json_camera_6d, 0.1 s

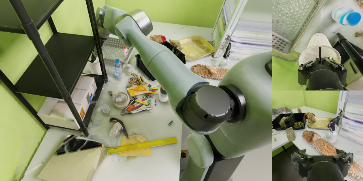R 597 -87 1002, -45 -20 87, 84 -41 35, 103. L -263 -175 1086, -42 66 62, 34 75 -57, 6. Camera 875, 0 -60 -80
{"right": {"position": [0.597, -0.087, 1.002], "rotation": [-0.283, -0.893, -0.351, 0.844, -0.406, 0.350], "gripper": 0.103}, "left": {"position": [-0.263, -0.175, 1.086], "rotation": [0.841, 0.036, 0.540, 0.336, 0.746, -0.574], "gripper": 0.006}}

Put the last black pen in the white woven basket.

{"right": {"position": [0.597, -0.087, 1.002], "rotation": [-0.283, -0.893, -0.351, 0.844, -0.406, 0.350], "gripper": 0.103}, "left": {"position": [-0.264, -0.171, 1.094], "rotation": [0.841, 0.036, 0.540, 0.336, 0.747, -0.573], "gripper": 0.000}}
